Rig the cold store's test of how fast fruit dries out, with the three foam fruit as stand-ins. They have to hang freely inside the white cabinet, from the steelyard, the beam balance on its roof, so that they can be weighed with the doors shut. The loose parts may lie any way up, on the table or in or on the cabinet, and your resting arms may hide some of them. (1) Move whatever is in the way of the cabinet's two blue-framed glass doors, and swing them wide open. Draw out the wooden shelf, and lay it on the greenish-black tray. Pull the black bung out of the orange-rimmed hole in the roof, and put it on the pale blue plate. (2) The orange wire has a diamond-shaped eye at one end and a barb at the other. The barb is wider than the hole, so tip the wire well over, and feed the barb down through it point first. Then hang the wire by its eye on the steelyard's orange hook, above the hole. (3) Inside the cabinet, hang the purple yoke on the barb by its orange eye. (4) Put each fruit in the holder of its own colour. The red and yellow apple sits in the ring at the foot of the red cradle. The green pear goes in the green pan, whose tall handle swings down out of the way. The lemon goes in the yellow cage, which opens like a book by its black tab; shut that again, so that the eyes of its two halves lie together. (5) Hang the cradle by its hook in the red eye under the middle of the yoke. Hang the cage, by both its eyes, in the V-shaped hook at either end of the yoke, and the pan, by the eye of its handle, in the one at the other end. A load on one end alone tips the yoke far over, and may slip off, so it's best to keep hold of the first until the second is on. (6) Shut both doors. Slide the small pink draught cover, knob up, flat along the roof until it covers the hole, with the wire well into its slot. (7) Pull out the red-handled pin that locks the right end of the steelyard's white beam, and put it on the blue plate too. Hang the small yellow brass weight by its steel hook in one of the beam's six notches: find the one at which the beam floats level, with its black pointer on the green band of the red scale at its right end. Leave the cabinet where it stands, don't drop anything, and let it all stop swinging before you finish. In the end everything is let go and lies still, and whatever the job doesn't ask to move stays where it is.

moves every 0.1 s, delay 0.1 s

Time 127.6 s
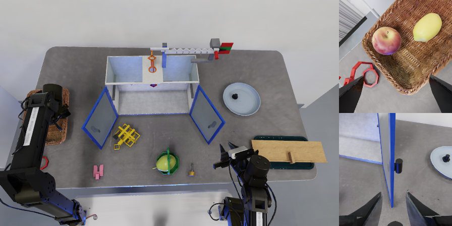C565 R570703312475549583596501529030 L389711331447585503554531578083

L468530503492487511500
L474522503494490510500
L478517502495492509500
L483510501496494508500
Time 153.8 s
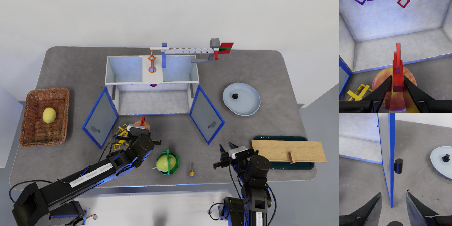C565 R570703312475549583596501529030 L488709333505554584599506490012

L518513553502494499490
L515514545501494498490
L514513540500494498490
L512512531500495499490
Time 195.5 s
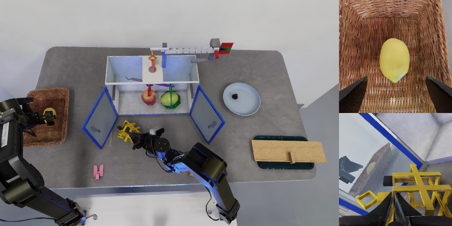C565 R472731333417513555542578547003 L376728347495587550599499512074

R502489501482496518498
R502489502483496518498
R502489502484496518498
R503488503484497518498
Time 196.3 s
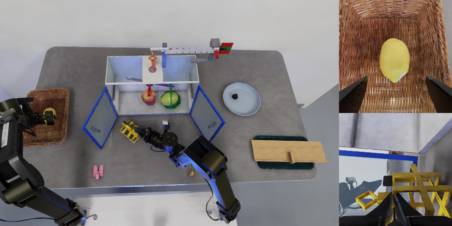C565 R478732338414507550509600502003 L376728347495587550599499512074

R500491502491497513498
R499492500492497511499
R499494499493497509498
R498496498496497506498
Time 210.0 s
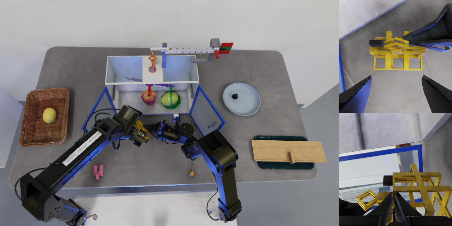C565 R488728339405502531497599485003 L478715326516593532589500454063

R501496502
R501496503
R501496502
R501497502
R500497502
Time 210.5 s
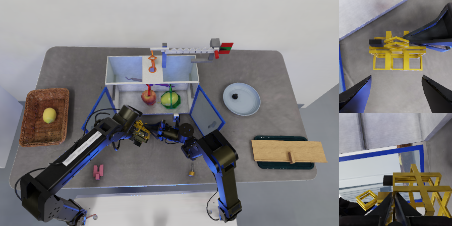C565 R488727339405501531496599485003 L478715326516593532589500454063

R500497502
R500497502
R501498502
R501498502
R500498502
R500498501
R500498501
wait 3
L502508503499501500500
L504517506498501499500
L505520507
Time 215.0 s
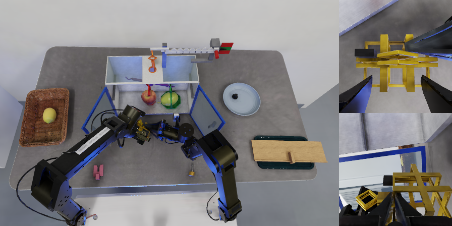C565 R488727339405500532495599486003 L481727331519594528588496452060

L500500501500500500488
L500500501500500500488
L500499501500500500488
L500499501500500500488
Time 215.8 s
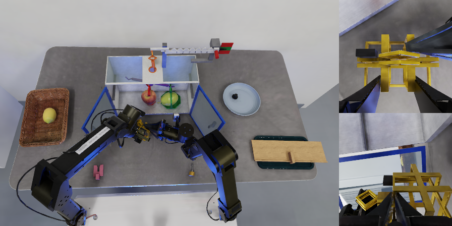C565 R488727339405500532495599486003 L480727331519594528588497452040

L501500500500500500494
L501499500500500500504
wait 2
L499501497505500496500
L497502493511500493500
L497503492514500491500
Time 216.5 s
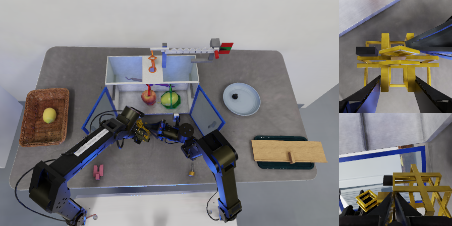C565 R488727339405500532495599486003 L480728330521592532588496453040

L497503493514500491500
L497504493514500491500
L497504492514500492500
L497505493514500492500
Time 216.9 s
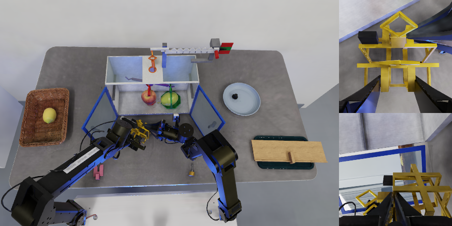C565 R488727339405500532495599485003 L478729327530582549588496453040

L497506493515500492500
L497507493515500491500
L497508493514500492500
L497508493514500492500
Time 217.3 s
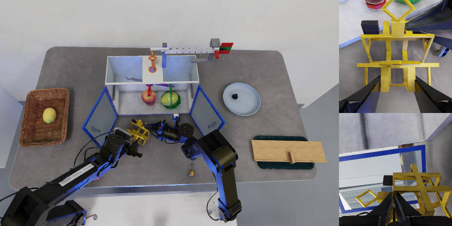C565 R488727339405500531495599485003 L477731324538567564588496453040

L497508494514500492500
L499505496509501495500
L500502498504501499500
L500501498501501501521
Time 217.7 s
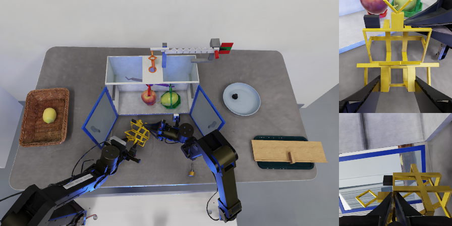C565 R488727339405500531495599486003 L476733323543553573588495452040

L499502498500500501521
L499501499500500500514
R498501498
R498501498
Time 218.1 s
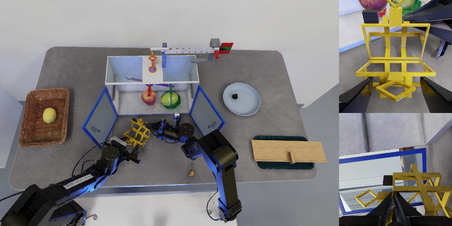C565 R489726340406500533495599487003 L476733322543553573587496451059

R498501498
R499502497
R499502497 L495494493
R499501498 L491489486
R499501498 L488488481
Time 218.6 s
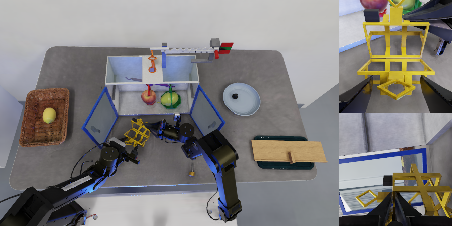C565 R489726340406500533495599487003 L475732321543553573587496451060

R499502498 L487490480
R499502498 L491497487
R499501498 L496501495
R499501498 L498503499
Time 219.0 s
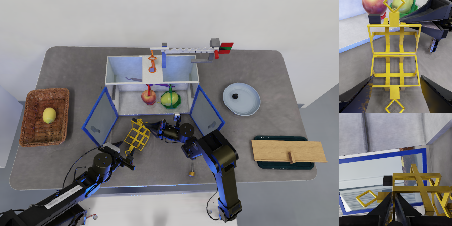C565 R489726340406500533495599487003 L472728315544552573587496451060

R499502498
R499502498
R499501498
R499501498
R499502498
R499502498
R499501498
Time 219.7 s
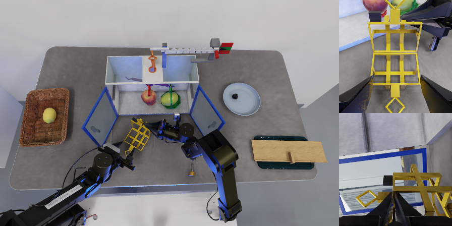C565 R489726340406500533495599487003 L472728315543553573587496451060

R499501498
R499502498
R499502498
R499504499498499501498 L499493495
R500507500496500502498 L498487491
R501508501495500503498 L496480486
R502508502495500503498 L494476483
R501505502497500502498 L485477477496498501500
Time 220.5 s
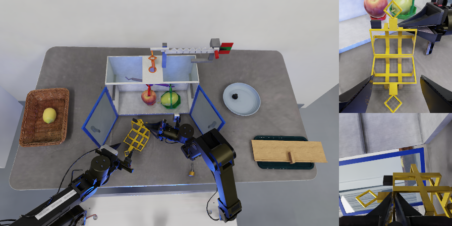C565 R489728340406499533493598483003 L471723311544552573587496451060

R500502500 L477480473492497501500
L457492474487496503506
R500502499 L442502475483496505506
R500502499498499500517 L435508484484497506508
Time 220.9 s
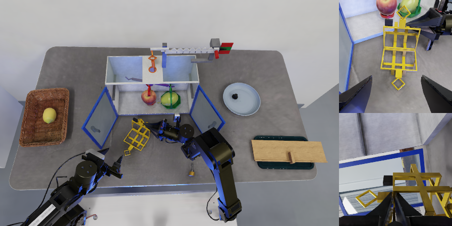C565 R489729341406498534492598482003 L459715303538559571590492458063

R500502499498499500517 L436506492487499506505
R500502499499499500513 L440504507492499505505
R500502499 L444502518496498504500
R500502499 L445504526498496504505
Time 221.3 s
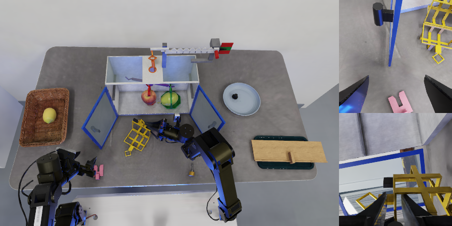C565 R489729341406498534491598482019 L432718303527572563595490471070

R500502499 L443504530499494505500
R512499494 L444505536499492505500
R524496490 L445506540499490506500
R530492486501501499500 L446506545497489506500
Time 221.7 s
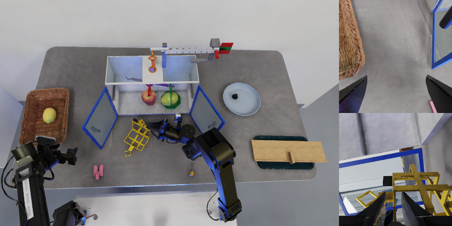C565 R492729340406498534492598481019 L410721313516577561598492483074

R528490484503502497500 L448505549496487506500
R522490478509505490500 L455505549496488504500
R518491474515509483500 L462505546496489502500
R517493473518510476500 L469504540496491501500
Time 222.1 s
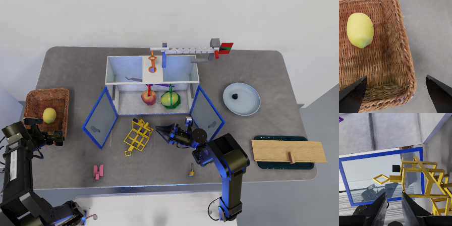C565 R502723334408502538498599490019 L390725330502583556600498499074

R518495473518510472500 L473504536496492501500
R522498473516508468500 L479504529496494500500
R526502472513506466500 L483504523496495499500
R531505471511503465500 L489504516497497499500
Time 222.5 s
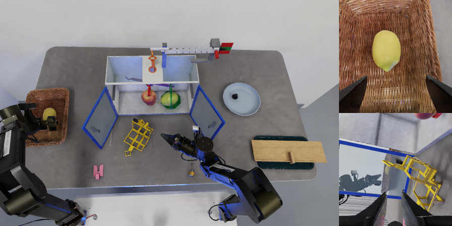C565 R510716324416518550529595514019 L379727343495585552600500509074

R533508470510501464500 L493504511498498499500
R535506471509499463500 L497503507
R537501474510498463500 L498501505
R539497478511496464500 L500501503
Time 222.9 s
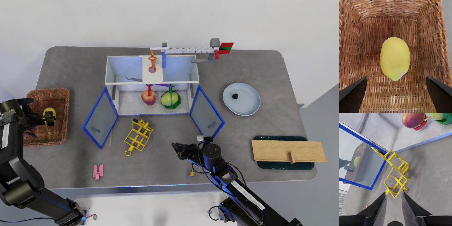C565 R522714314429541557564571529019 L376728346494586550599500512074

R539497481511494464500
R536497487511493468500
R533497492511492472500
R528498493512491478500
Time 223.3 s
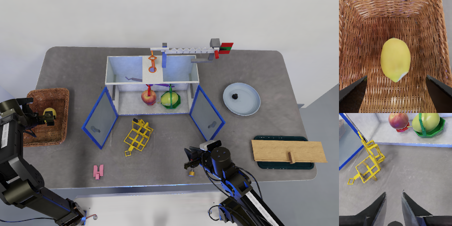C565 R535711309444557560583535543019 L376728347494586550599500512074

R524496492513491481500
R518496492511492486500
R515497493509493489500
R511498494507494492500
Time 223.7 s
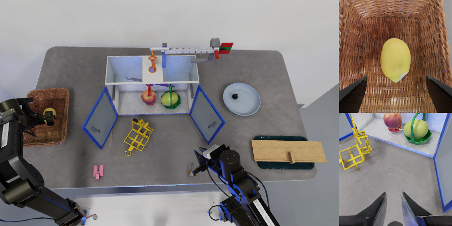C565 R544709307450558565583510555019 L376728347494587550599500512074

R507499494505495494500
R503501495502497497500
R501501497
R500502497
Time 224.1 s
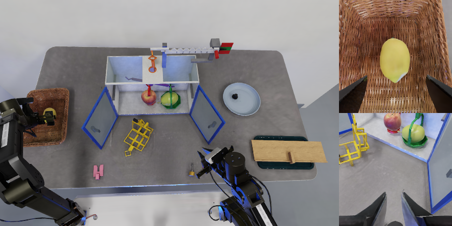C565 R546708307451557566581501559019 L376728347495587550599499512074

R500501497
R500501497
R500501498
R500501498
R500501498
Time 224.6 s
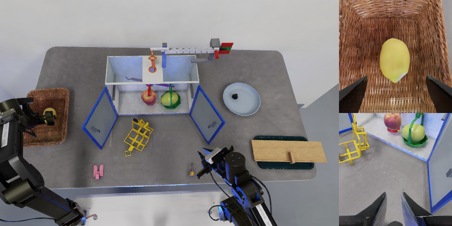C565 R546708307451557566581500559019 L376728347495587550599499512074

R499501498
R499501498
R499501498
R499501498
R499501498
R500500498
R500500498
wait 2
L499507504
L499514508
L498518511
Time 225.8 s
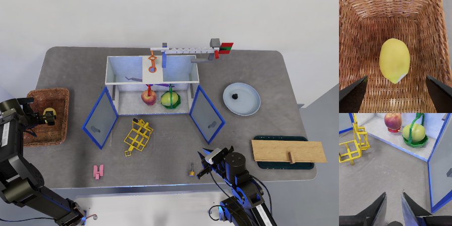C565 R546708306451557566580500559019 L376730348495587550599499511074

L497517512
L496516511
L496513509
L496510508
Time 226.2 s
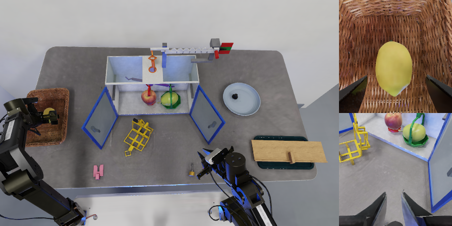C565 R546708306451557566580501559019 L376736351496587549599498511074

L497505505
L497504504
L497505504
L497507505
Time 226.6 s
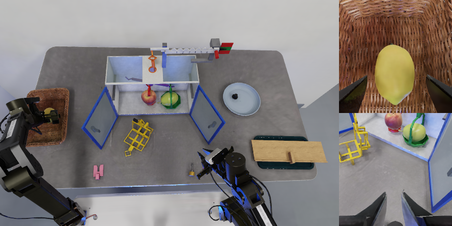C565 R546708306451557566580501559019 L376739353496587550599498511074

L497507505500498501500
L496506505
L496504504
L497502502
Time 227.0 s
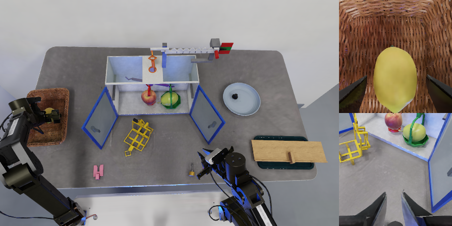C565 R546708306451557566580501559019 L375742355496587549599498512074

L498500501
L498500500
L498500500
L497500500
L497501500
L498500500
L497500500
L497501500
L498500500
L498500500
L498500500
L498501500
L497500500500500501493
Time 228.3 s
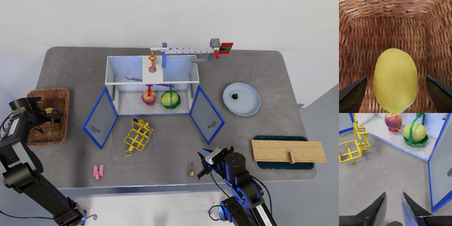C565 R546708306451557566580501559019 L375742355495587550599498512074

L498500500500500501493
L498501499500500501486
L498501499500500501486
L498501499500500501486
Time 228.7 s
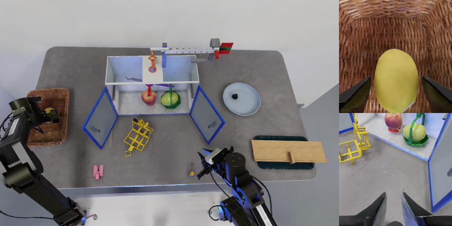C565 R546708306451557566580501559019 L375742355495587550599498512061

L499501499499500500486
L499501499499500500486
L499501499499500500486
L499501499500500501486
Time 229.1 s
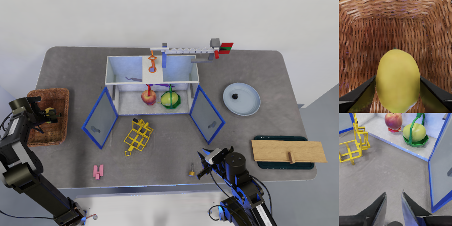C565 R546708306451557566580501559019 L375742356495587550599498512052

L499501499500500501493
L499501499500500501493
L499501498499500500493
L499501498
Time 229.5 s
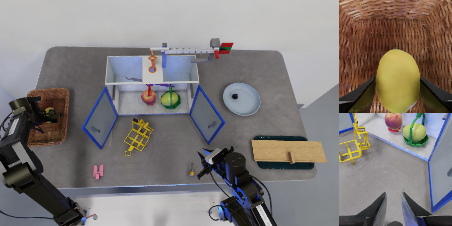C565 R546708306451557566580501559019 L375742356495586550599499512051

L499501498
L499501498
L499501498
hold
hold
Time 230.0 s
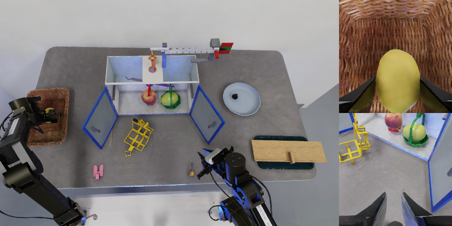C565 R546708306451557566580501559019 L375742355495587550599499512051

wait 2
L500494499
L500487498
L501477497
L500468498
L501463497
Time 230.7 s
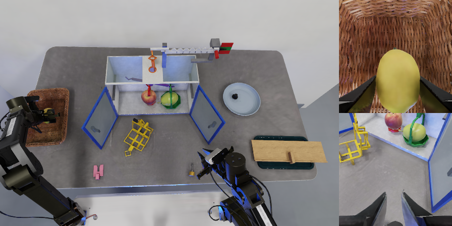C565 R546708306451557566580501559019 L375737354495588548599498513051

L502462494
L511467481503500500490
L518471469504499500490
L527479456505499499490
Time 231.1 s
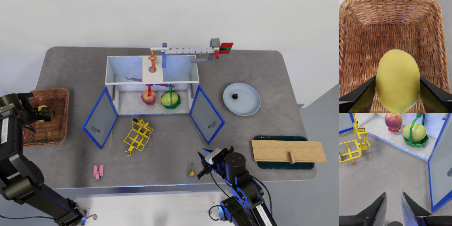C565 R546708306451557566580501559019 L377724348494587550599500513051

L533483450506498499490
L536485449506497500490
L538484452506496501490
L541488453503493500490
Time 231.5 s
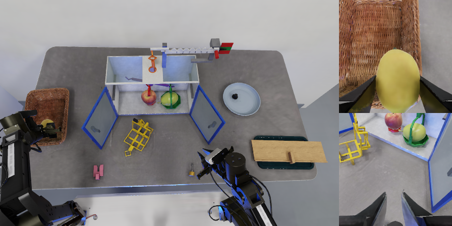C565 R546708306451557566580501559019 L390718329492584554599500516051

L543492453501492498490
L546497455498490496490
L548501457496488495490
L550504458495485494490
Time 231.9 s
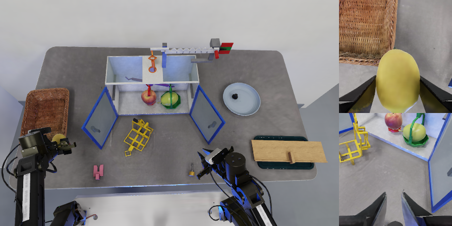C565 R546708306451557566580501559019 L408715312489584553597499523051

L549506457494482494490
L552503462497479495490
L554500467500476496490
L556496483506476497490
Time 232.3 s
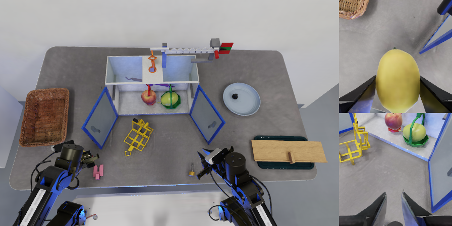C565 R546708306451557566580501559019 L431717297486589544593497537051

L557495496510477497490
L557500513510479497490
L555505523508481497490
L548510537505483498490
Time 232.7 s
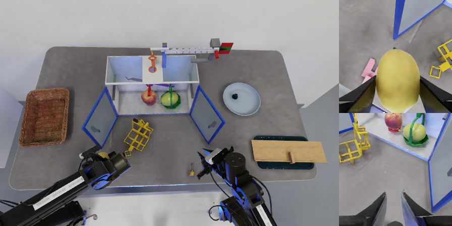C565 R546708306451557566580501559019 L453718297476586544583495556051

L543512546503485498490
L536508548503488500490
L532504545504492501490
L522505533503495502490
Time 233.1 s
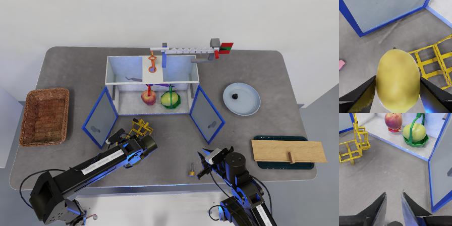C565 R546708306451557566580501559019 L470724314469586541572493569051

L512507522503496503490
L506507513502497502490
L504507510503498502490
L502504508503498501490
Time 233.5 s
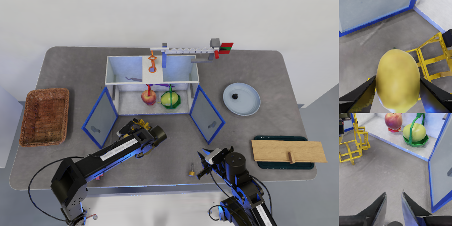C565 R546708306451557566580501559019 L475728322466585540569495572051

L502503506503499501490
L500500504
L500499504
L499498503
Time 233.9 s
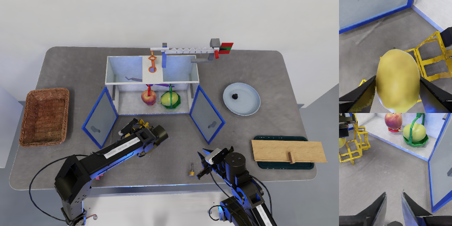C565 R546708306451557566580501559019 L476730323465585540569494572051

L499498502
L498497502
L498497502
L499497502
L498497502
L498497502
L498497502
L498497502
L498497502
L499498502
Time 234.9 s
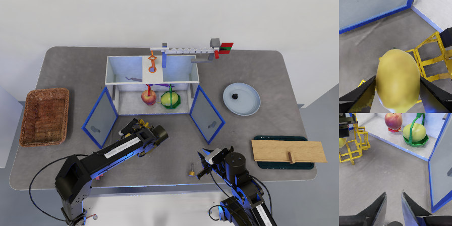C565 R546708306451557566580501559019 L476730324465584541569494572051

L500498501
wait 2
L502506502
L505513503500499499490
L506518504
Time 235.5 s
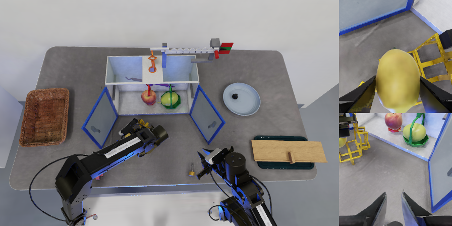C565 R546708306451557566580501559019 L477730325464584541569493572051

L505519503
L503514502
L503512502
L502510502499500499490
